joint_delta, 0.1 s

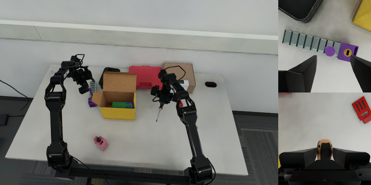R joints 18 158 134 -66 0 -148, 486 -175 120, -1 0 -100, -24 -97 0, 32. L joints 8 147 120 -59 13 70, 507 363 169, 12 -23 -96, -89 -46 0, 47. Camera -138 -41 1136, 55 3 -84, 9 -100 2

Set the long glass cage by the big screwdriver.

R500500500500500500468 L502513517498500498500
